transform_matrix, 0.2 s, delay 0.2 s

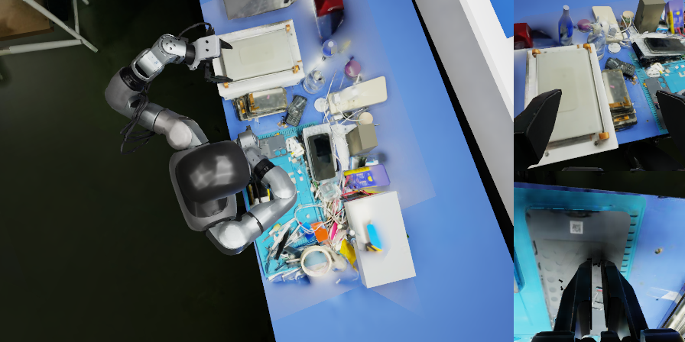R 135 88 14, 0 0 -100, 8 100 0, 6. L 155 286 272, 77 -29 -57, -34 -94 3, 82. Camera 122 -50 1225, 1 5 -100, 94 -34 -1
right matrix: -0.997 0.080 0.001 0.135 0.080 0.997 -0.001 0.088 -0.001 -0.001 -1.000 0.014; gripper: 0.006
left matrix: 0.547 -0.337 0.767 0.155 -0.170 -0.941 -0.293 0.286 0.820 0.030 -0.572 0.272; gripper: 0.082

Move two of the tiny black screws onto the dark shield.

right matrix: -0.996 0.087 -0.003 0.135 0.087 0.996 -0.007 0.040 0.002 -0.007 -1.000 0.041; gripper: 0.001
left matrix: 0.547 -0.338 0.766 0.155 -0.170 -0.941 -0.293 0.286 0.820 0.030 -0.572 0.272
